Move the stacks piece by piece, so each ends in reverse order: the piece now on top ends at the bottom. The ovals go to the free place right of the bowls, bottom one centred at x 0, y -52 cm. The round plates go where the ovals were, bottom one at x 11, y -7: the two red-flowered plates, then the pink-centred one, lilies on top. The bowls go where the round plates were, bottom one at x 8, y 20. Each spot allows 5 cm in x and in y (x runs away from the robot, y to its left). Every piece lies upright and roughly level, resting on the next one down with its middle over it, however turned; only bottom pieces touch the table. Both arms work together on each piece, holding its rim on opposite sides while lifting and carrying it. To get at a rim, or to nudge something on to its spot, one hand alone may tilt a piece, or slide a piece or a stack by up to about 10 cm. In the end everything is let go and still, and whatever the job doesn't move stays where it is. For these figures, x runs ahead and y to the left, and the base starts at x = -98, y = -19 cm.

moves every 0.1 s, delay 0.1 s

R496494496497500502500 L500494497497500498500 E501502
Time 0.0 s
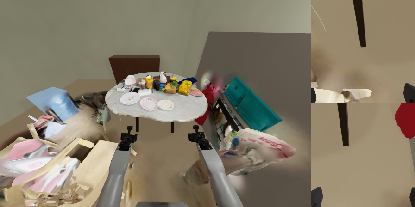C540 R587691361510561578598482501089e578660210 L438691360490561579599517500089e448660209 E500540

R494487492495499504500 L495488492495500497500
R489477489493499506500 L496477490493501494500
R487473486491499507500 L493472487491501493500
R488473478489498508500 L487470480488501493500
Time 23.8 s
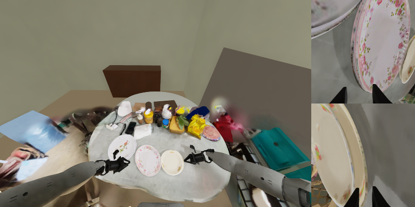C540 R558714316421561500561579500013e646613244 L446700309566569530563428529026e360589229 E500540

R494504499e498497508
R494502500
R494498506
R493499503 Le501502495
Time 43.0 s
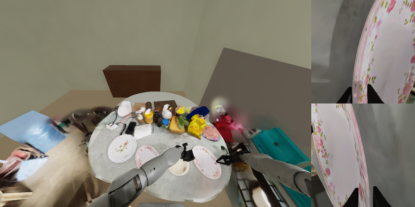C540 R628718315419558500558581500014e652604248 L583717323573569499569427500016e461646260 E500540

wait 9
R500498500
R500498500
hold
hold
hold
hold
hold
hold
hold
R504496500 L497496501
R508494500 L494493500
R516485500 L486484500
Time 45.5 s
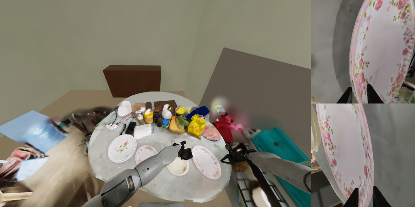C540 R635708314419559499559581499014e656598245 L574706323572570500570428499016e450647258 E500540

R474482506501497499507 L470486494499497500507
R463490507501496500505 L462497493499496501500
R460494506501496500500 L457503494499496502500
R464496506501497500500 L458502495499496502500
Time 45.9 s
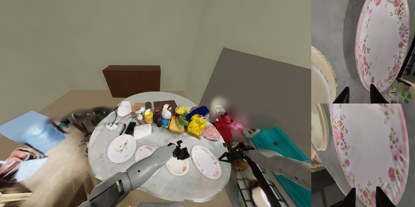C540 R625705316421561496561579503020e659594243 L563703321572570503570428502021e439647254 E500540

R464496506500497500500 L460499495499496502500
R464497507500496499500 L462498495499496501500
R462496507501496500500 L462499494499497501500
R461495508501496500500 L461501494499497501500
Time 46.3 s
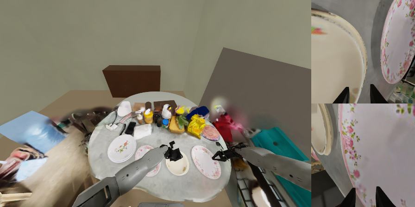C540 R612704318422563493562578506020e658594245 L548702319570571506571430505021e427646249 E500540

R462496507501496500500 L460500494499496501500
R462497507501496499500 L460499494499496501500
R462496507500497500500 L461499494499496501500e474494479
R461496506500496500500 L461499494499496501500e476493478
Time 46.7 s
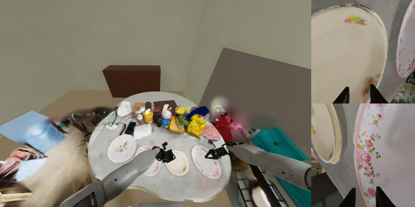C540 R598704320424564489563577509020e656596248 L533702319569572509572431510021e415643243 E500540

R462497507501496499500e493501515 L462500492499496501500
R462496507501496499500e492500517 L462500491499497502500
R462494509501496500500 L461500492499497501500
R462493511501497500500 L461499494499496501500
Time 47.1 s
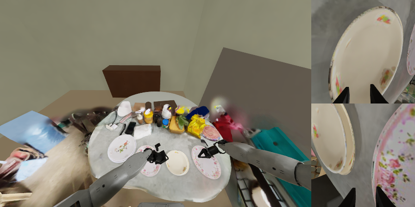C540 R584704322426566486564576513020e653598253 L519702316567573512572432513021e405640236 E500540

R462496507501496500500 L460499496499496501500
R461497505500496500500 L461499494499496501500
R462497506500496499500 L462499493499496501500e479487481
R461496506501496500500e487502519 L462499494499497501500e480487480
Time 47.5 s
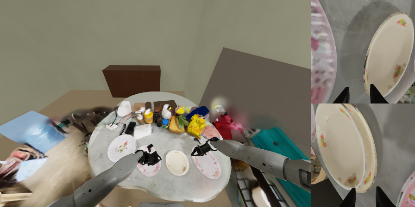C540 R571704324428567482565574516020e649601258 L503701315565574516572433518021e395634231 E500540

R461495507501496500500e487501521 L462500492499497501500
R462495509501496499500 L462500491499497502500
R462493511501496499500 L462500492499496502500
R461495507501496500500 L461499493499496501500
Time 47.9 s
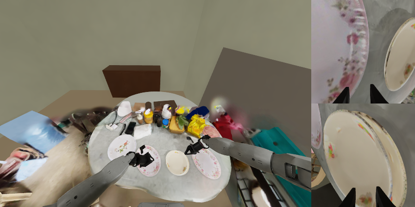C540 R558704327430569479566573520020e643603264 L489702313563576518573435521021e387629225 E500540

R461496506501496500500 L461497495499496501500
R461496505500496500500 L460499494499496501500
R461496506500496499500 L462499494499496501500
R461495507501497499500e480501522 L462499493499497501500e484481485
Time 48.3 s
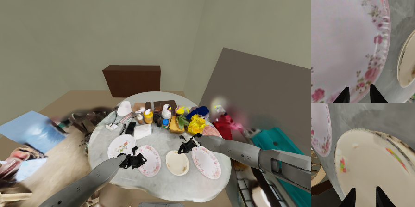C540 R541703329433570475566572524020e636606271 L472701312561576522572436526021e378620219 E500540

R461495507501496500500e479500523 L462499493499497501500e485481484
R463495509501496499500 L462500491499497501500
R462495510501496499500 L462501490498497502500
R460497505500496500500 L462501492498496502500
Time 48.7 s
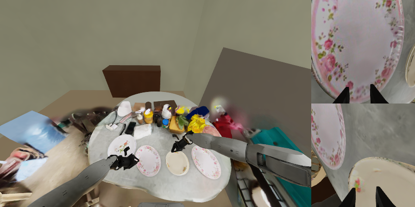C540 R528703331435571472566570528020e627609278 L458701309559578523572437529021e372612216 E500540

R460498505500496499500 L463500496499496501500
R463504502501497499500 L474505499500497501500
R467506500 L484512500e503503493
R480506498e485500510 L496508501e507509493
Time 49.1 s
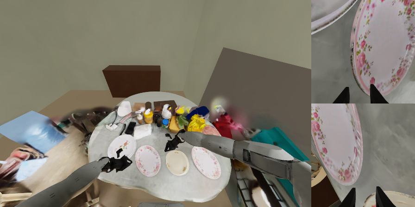C540 R516704332437572471565569531020e620611283 L448703310556579526572439532021e369608214 E500540

R486508496e489499507 L508510499
R492511495 L510511501
R491507500 L509511504
R491507498 L510508505
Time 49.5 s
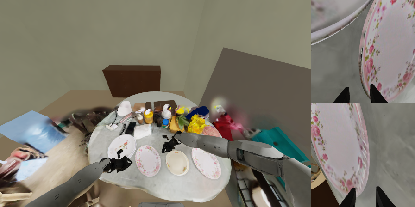C540 R513708331437572471566569530020e616613285 L450707310557579525572438533021e372613213 E500540

R491505496 L507504505
R493505496 L504503504
R494505497 L504504503
R495505498 L505505503
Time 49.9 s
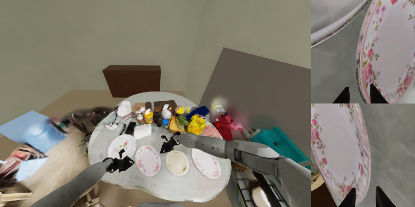C540 R510709330437572471565570530020e614614285 L452709311557578526571438532021e375616213 E500540

R494505497 L506504503
R494504497 L505503502
R496502498 L502501502
R498501498
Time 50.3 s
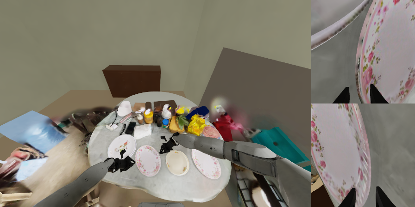C540 R508711330437572471565570530020e612615285 L454711312557578526571438532021e376618214 E500540

hold
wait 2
R500502499 L502501501
R499504499 L502502501
R497505498 L503504501
